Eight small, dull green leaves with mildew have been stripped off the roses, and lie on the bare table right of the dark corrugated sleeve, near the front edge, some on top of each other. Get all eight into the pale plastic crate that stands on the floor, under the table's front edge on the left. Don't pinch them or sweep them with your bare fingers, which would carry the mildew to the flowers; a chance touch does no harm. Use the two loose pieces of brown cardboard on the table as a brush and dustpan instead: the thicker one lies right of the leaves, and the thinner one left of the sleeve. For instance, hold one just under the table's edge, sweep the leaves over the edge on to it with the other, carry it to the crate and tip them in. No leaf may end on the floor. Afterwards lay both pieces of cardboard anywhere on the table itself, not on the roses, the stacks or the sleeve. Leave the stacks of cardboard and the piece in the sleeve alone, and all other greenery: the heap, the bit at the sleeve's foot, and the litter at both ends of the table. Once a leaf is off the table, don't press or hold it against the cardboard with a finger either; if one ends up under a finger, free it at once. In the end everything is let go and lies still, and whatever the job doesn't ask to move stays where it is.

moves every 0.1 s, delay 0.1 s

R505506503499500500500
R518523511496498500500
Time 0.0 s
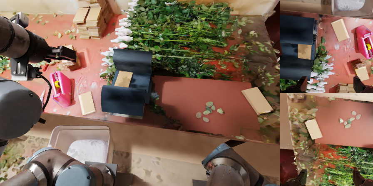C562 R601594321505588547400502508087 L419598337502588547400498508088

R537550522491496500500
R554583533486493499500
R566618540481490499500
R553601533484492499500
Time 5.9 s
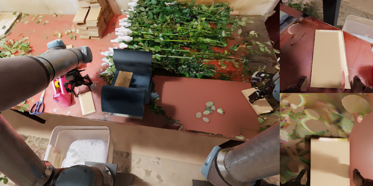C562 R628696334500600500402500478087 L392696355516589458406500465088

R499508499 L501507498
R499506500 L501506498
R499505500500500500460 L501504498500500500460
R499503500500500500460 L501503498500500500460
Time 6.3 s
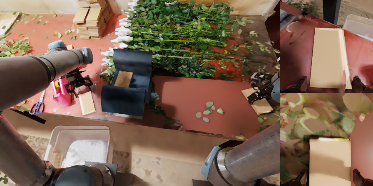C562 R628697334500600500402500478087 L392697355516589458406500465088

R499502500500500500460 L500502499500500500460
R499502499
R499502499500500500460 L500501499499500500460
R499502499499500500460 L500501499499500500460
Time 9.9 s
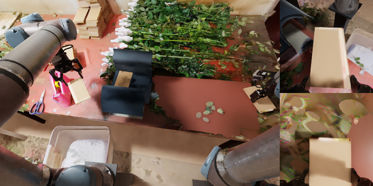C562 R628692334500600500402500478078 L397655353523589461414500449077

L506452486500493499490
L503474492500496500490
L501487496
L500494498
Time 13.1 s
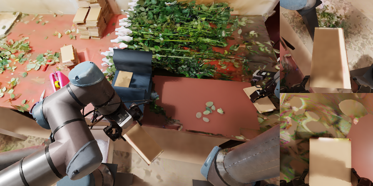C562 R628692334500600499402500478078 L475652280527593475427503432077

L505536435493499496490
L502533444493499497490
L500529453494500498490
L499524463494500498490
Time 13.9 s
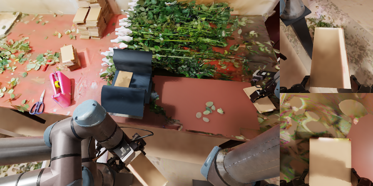C562 R628692334500600499402500478078 L476664259531589468428500431077

L499503498
L499502499
hold
L501501500
L506502502500499500490
L514502505500497501490
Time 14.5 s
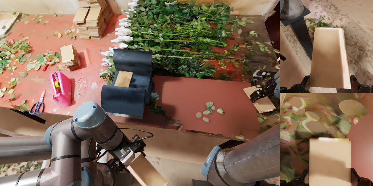C562 R628692334500600499402500478078 L476665258532589467428500431077

L523504508501494502490
L532507511501491502490
L542509514502489502490
L550512516502487502490
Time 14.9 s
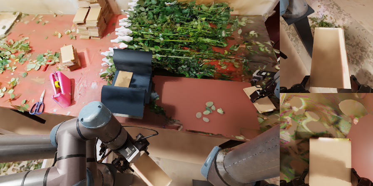C562 R628692334500600499402500478078 L481666260532590469431499428077

L558516517502485502490
L564521518502483502490
L568527518502481502490
L570533518502480502490
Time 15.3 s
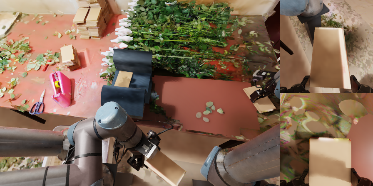C562 R628692334500600499402500478078 L496670265534591475442499419077

L571538516502479501490
L570544515501478500490
L568548513501478499490
L563552511500477499490
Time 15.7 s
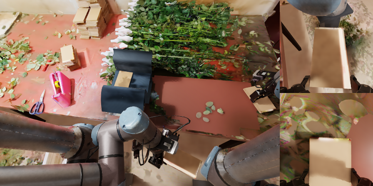C562 R628692334500600499402500478078 L510678268536591482455500411077

L558554509500478498490
L551556508500478498490
L545555506500479498490
L538554505499481497490
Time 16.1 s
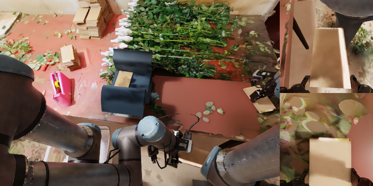C562 R628692334500600499402500478078 L525691271540591489472501404077

L531550504499482497490
L525545503499484497490
L519539502499487497490
L514532502499489498490
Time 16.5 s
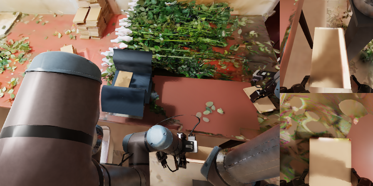C562 R628692334500600499402500478078 L533703272543590495487500401077

L509523501499492498490
L506515501500495499490
L504509501
L502505501
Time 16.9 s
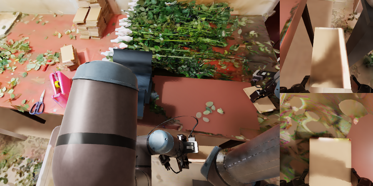C562 R628692334500600499402500478078 L535709272545589497494500400077

L502503501
L501502501
hold
hold
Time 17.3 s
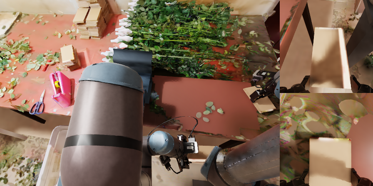C562 R628692334500600499402500478078 L536710272545589498495500400077

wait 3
R489500505500496500490
R460501515500485500490
R422502525500470500490
R388503529500458500490
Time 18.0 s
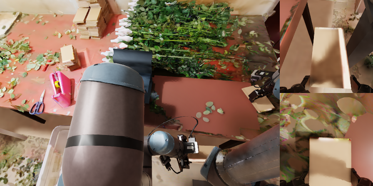C562 R625692336500600499403500474078 L536710272545589498495500400077

R403503523500464500490
R398503517500462500490
R415503510500469500490
R438502506500477500490
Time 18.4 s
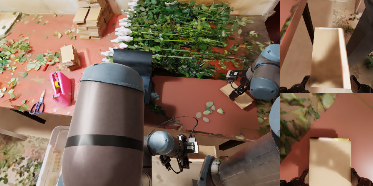C562 R598693342500600500418500442078 L536710272545589498495500400077

R460502502500485500490
R478501501500492500490
R489501500500496500490
R495501499
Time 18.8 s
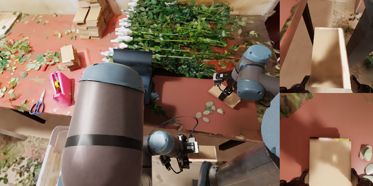C562 R589693343500600500426500433078 L536710272545589498495500400077

R497500499
hold
hold
hold
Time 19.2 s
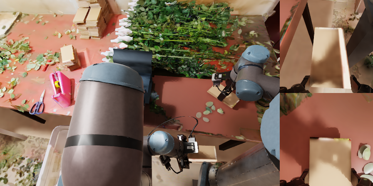C562 R588693343500600500427500432078 L536710272545589498495500400077

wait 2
R501505500 L501500501500498500490
R501510500 L502500503500496500490
R501512500 L503500505500493500490
R501514500 L504500507500491500490
R500512500 L505500508500490500490
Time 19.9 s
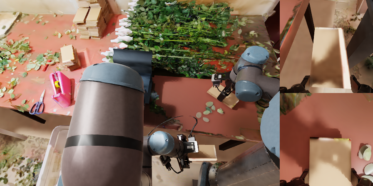C562 R588695343500600500427500432078 L536710273545589499498500400077

R500510500 L506500508500489500490
R500508500 L506500508500488500490
R500506500 L506500508500488500490
R500504500500500500514 L506500508500488500490
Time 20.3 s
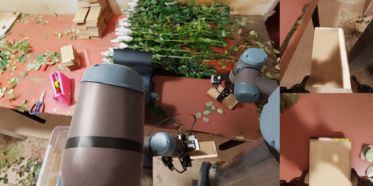C562 R588697343500600500427500432078 L537710275545589504508500400077

R500503500500500500509 L506500508500488500490
R497502497496500504509 L506500509500488500490
R493501494493500508509 L506499509500488500490
R489498490490500512509 L506499509500488500490
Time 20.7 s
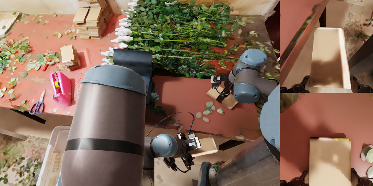C562 R587698342499600498427498432087 L538710278544589509519500402077

R487495489488500514500 L506499508500488500490
R485493487487500515500 L506499508500489500490
R484492487487500515500 L506499508500489500490
R484493487490500511500 L505499507500490500490
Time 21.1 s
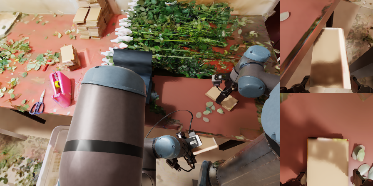C562 R584697339489599490427485433086 L539710279543589513528500404077

R484495487493500508500 L505499506500491499490
R485496487496500504500 L504500504500493499490
R485497487 L503500503500496499490
R485497487 L502500501
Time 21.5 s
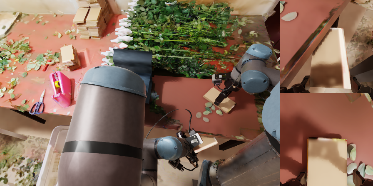C562 R580696336481597482429474434086 L540710281543589516536500407077

R484498486
R484499486
R484499487
R484499487
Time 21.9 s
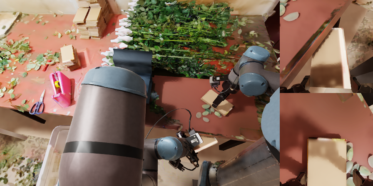C562 R577696333481597482429474435086 L540710281543589516536500407077

R484499487
R484499487
R484499487
R484499487
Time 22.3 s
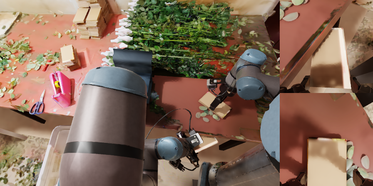C562 R573696329481597482429474435086 L540710281543589516536500407077

R484499487
R484499487
R484499487
R484498487
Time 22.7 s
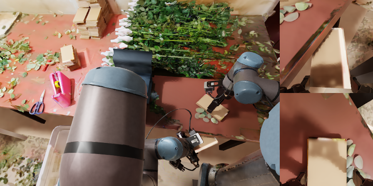C562 R570696326481597482429474435086 L541710281543589516536500407077

R485498487
R488498490
R489499490
R490499491
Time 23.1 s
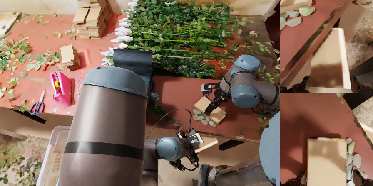C562 R566696323481597482429474435086 L541710281543589516536500407077

R490499492
R490499492
R491499492
R491499493
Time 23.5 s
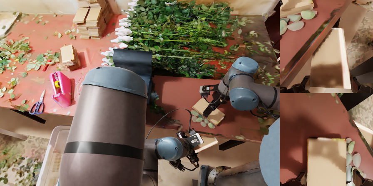C562 R564696320481597482429474435086 L541710281543589516536500407077

R492499494
R493499494
R493499495
R494499495500499500500
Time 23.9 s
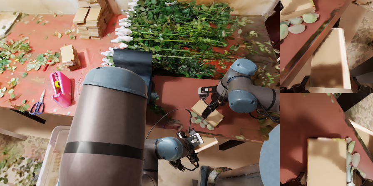C562 R562696319481597482429474435086 L541710281543589516536500407077

R494499495
R495499496
R495499496500498500500
R496499497
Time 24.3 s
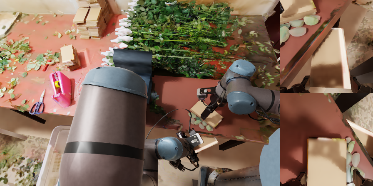C562 R561696318481597482429474434086 L541710281543589516536500407077

R496499497
R497499497
R497499497
R497499497
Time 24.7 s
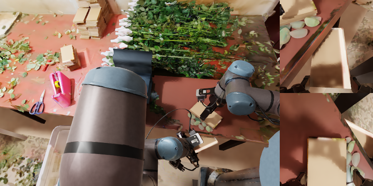C562 R560696317482597481430474433086 L540710281543589516536500407077

R497499497
R497499497
R497499497
R497499497501499500500
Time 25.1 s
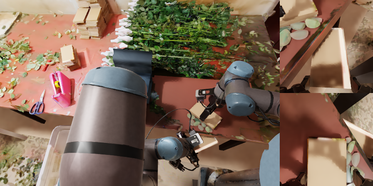C562 R559696316482597481430474433086 L540710281543589516536500407077

R497499497
R497499497
R497499498
R498499499
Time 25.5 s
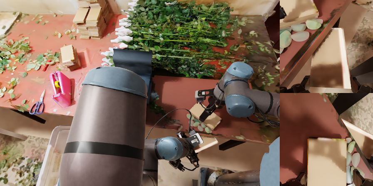C562 R559696315482597482431474433086 L540710281543589516536500407077

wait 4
R498499499 L496500501
R497499497 L493500502
R496500496 L491500502
R495500495 L493500502
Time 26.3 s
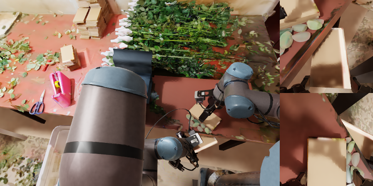C562 R558696315482597482431474432086 L539710281543589516536500407077

R494500494 L495500501
R493500494 L498500500
R493500494
R493500494 L500500500
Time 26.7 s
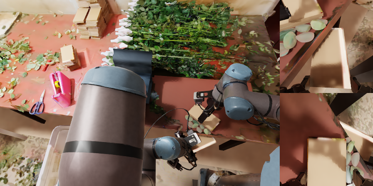C562 R557696314482597482431474432086 L538710282543589516536500407077

R494500494
R495500494 L500500500
R495500495
R496501495
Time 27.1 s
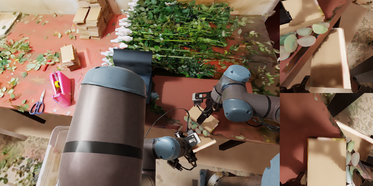C562 R555696312482597482431474432086 L538710282543589516536500407077

R496501496 L499500500
R497501496
R497500497
R497500497 L498500500
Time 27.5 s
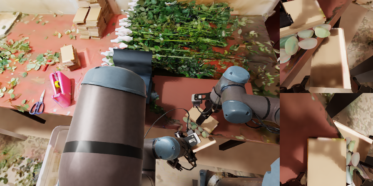C562 R554696311482597482431474432086 L538710282543589516536500407077

R497500497
R497500497 L498500500
R497500497 L498500501
R497500497 L498499501
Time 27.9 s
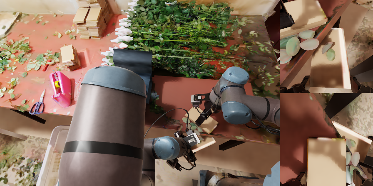C562 R553696310482597482431474432086 L538710282543589516536500407077

R497500497
R497501497 L498499501
R497501497 L498500501
R497501497
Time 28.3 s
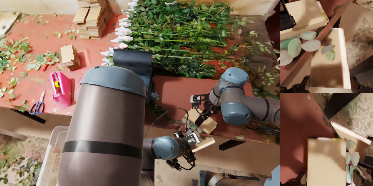C562 R552696310482597482431474432086 L537710282543589516536500407077

R498500498
hold
hold
hold
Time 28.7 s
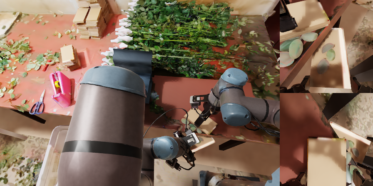C562 R552696309482597482431474432086 L537710282543589516536500407077

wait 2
L495500501
R499500499 L490500501
L487500502
R498500498 L486499502
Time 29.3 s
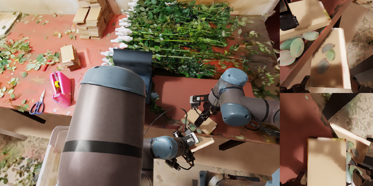C562 R552696309482597482431474432086 L535710282543589516536500407077

R497500497 L486499502
R496500496 L487499502
R496500496 L488498502
R496500496 L489498502
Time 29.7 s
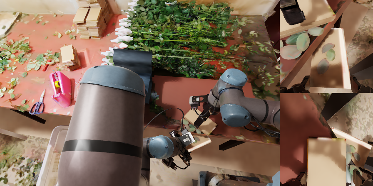C562 R551696308482597482431474432086 L532710283542589516536500407077

R495500496 L490498502
R495500496 L491498502
R495500496 L492499502
R495500496 L493499501
